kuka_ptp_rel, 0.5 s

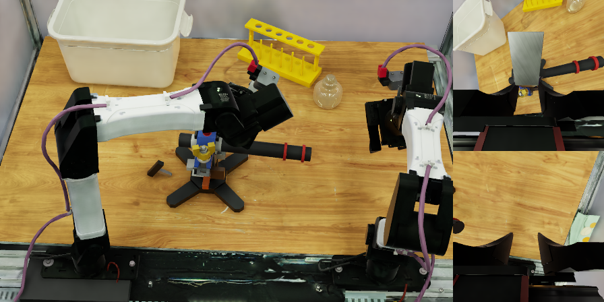R joints -10 59 50 -48 -11 -17, 239 -325 158, 56 9 -82, 17 -99 1, 55. L joints -73 93 87 -58 -52 -33, 216 13 236, 83 -2 -56, -26 -90 -36, 43. Camera -668 0 1199, 64 2 -77, 3 -100 0

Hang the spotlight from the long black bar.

R: GRIP(55.5)
L: PTP_REL {A1 -6.93, A2 3.65, A3 0.89, A4 1.37, A5 -0.74, A6 -9.02}
L: GRIP(0.0)
